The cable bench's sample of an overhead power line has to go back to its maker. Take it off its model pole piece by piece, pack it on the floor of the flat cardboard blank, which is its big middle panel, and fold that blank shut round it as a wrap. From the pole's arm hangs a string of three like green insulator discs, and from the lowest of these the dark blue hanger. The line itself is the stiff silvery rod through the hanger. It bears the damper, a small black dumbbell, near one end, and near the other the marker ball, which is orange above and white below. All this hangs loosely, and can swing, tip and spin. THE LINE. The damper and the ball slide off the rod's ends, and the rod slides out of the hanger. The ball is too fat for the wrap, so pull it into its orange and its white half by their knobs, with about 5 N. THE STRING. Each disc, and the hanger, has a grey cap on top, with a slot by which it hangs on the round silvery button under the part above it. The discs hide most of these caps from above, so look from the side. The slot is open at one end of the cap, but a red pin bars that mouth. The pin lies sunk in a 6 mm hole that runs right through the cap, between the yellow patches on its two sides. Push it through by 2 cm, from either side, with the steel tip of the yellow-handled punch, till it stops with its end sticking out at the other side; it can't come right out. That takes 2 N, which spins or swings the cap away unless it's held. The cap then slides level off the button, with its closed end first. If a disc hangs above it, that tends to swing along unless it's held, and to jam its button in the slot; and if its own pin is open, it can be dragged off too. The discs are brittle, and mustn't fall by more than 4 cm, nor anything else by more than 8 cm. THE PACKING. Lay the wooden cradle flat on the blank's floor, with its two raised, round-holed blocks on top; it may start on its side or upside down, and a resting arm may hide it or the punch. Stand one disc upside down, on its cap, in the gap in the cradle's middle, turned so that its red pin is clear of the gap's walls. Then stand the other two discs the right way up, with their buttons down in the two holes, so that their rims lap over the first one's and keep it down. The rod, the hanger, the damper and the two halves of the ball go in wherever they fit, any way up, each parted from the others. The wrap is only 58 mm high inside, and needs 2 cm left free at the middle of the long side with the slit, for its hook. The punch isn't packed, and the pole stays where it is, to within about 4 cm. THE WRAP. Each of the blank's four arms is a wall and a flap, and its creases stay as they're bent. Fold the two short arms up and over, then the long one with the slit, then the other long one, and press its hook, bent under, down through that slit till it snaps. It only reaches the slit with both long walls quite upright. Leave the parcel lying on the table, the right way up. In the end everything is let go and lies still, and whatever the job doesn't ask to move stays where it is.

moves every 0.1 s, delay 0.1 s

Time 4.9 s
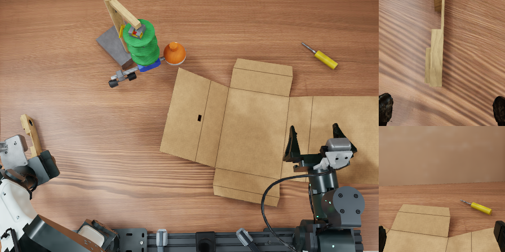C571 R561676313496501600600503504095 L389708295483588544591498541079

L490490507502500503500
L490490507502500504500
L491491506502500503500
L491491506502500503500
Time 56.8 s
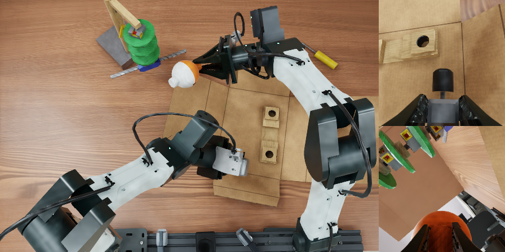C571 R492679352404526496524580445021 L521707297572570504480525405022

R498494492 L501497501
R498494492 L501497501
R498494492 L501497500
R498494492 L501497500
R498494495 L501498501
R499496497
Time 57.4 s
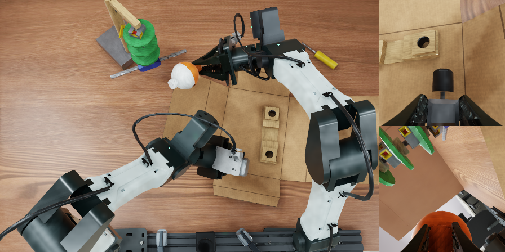C571 R492678351404526495524580445021 L521706297572570504480526405022

R499499498
R499499498
R499499498
R499499498
R499499498
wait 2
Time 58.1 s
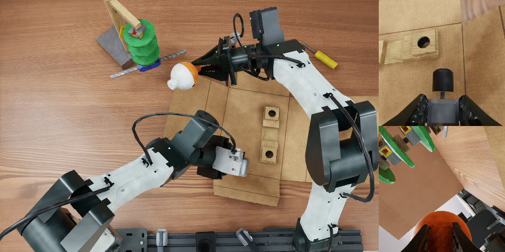C571 R492678350404526495524580445021 L521706297572569504480526405022

hold
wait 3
L501506499
L502511498
L500518495
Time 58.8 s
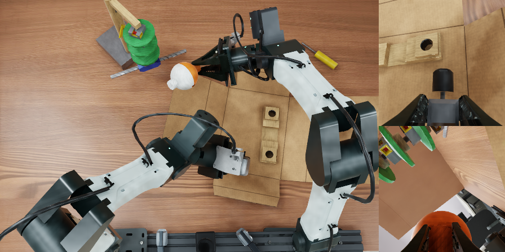C571 R492677350404526495524580445021 L522705298573568506481529406022

L496525492497499503490
L493527492496499504490
L493525494496499504490
L494524495496499504490
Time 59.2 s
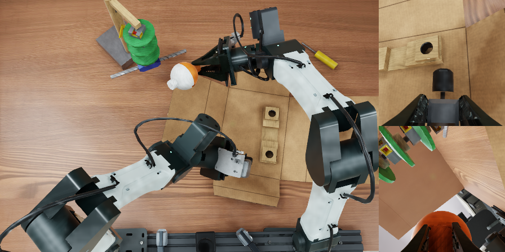C571 R492677350404526495524580445021 L523707298575566507481531407022

L494524495496499504490
L493523495496499504490
L493520494496499504490
L493517494496499504490
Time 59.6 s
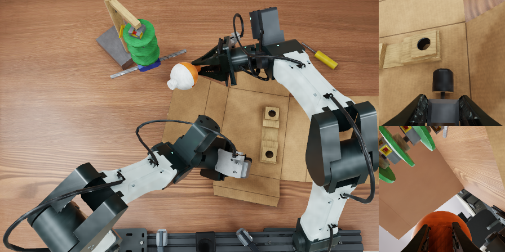C571 R492677350404526495524580445021 L523710298574567507481531407022

L494515495496499503490
L494515495496499503490
L494515494496499503490
L494515494496500504490
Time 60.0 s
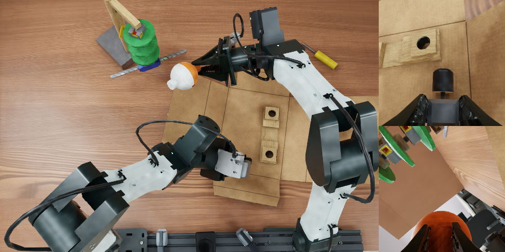C571 R492677350404526495524580445021 L523711298574566507481531407022

L494515494496500504490
L494514494496500504490
L494514494496500504490
L494514495496500503490
L494513495496500503490
L494514494496500504490
L494513495496500503490
L494513495496500503490
L494513495496500503490
L494513494496500503490
L494513494496500503490
L495512495496500503490
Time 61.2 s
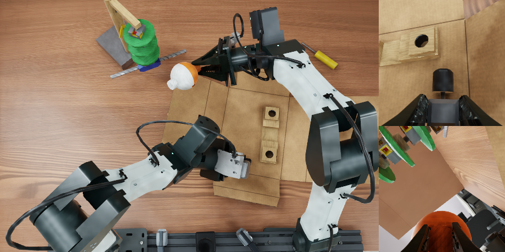C571 R492677350404526495524580445021 L523712298574567507481530406022

L495510495497500503490
L496510496497500502490
L496509496497500502490
L496509496497500502490
L496508496497500502490
L496508496497500502490
L496508496497500502490
L496508496497500502490
L496508496497500502490
L496508496497500502490
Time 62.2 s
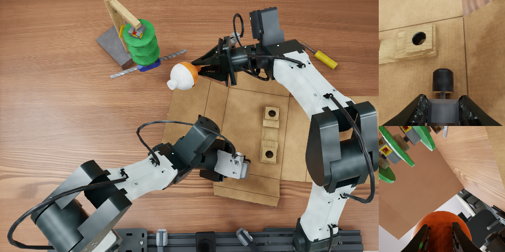C571 R492677350404526495524580445021 L522713298573568506481529406022

L497506496
L498503497
L499502498
L499502498
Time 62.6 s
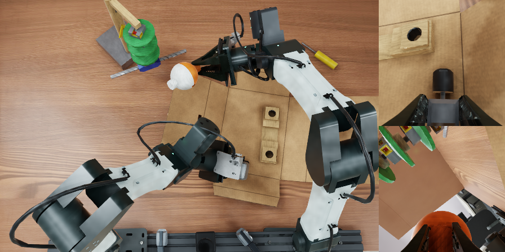C571 R492677350404526495524580445021 L522714297573569505481527406022

L499502498
L499501498
L499502498
L499502498
L499502498
L499502498
L499501498
L499501499
L499501499500500500520
L499501499500500500520
L499501499500500500516
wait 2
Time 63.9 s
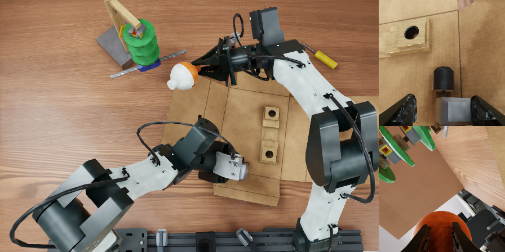C571 R492677350404526495524580445021 L521714296572569505481527406041

hold
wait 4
L500487500
L500474500
L502461502
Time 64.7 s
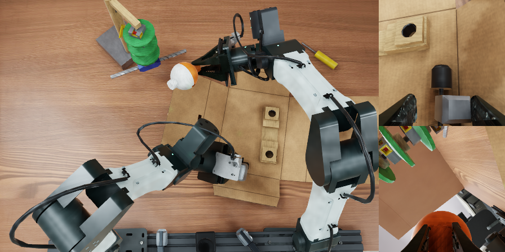C571 R492677350404526495524580445021 L520715295570571503480524405041

L509446508505500495500
L498448514509499490500
L484455516511497486500
L470465515511496485500
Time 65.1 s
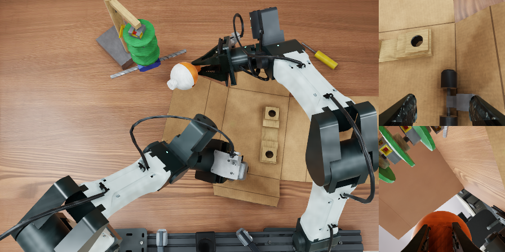C571 R492677350404526495524580445021 L519704296573568505482526405041

L464474510511497486500
L464476508511498487500
L465475507512499487500
L466474509513500487500
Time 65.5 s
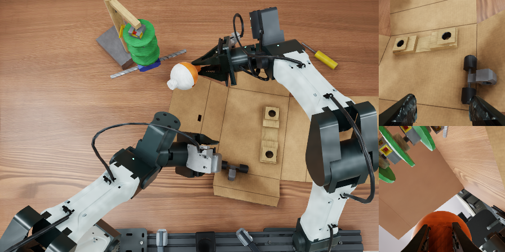C571 R492677350404526495524580445021 L506696301581556518495537407041

L466474510514500487500
L469475509514501488500
L470475510515501489500
L471474513516501490500
